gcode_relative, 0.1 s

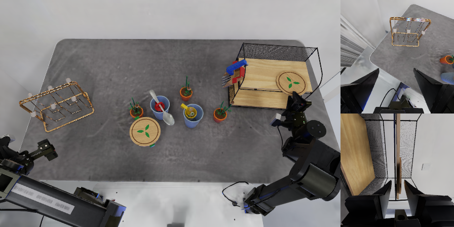R 398 -478 166, 100 -5 -4, 4 0 100, 31. L 132 439 251, 49 30 -82, 51 -86 0, 90. Camera -7 2 887, 41 1 -91, 1 -100 -1

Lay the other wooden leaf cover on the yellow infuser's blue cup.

T1 G91 G1 X-0.1 Y-0.1 Z2.4 A-0.4 B-0.2 C0.1 S0.0
T2 G91 G1 X0.0 Y0.0 Z0.0 A0.0 B0.0 C0.0 S90.5
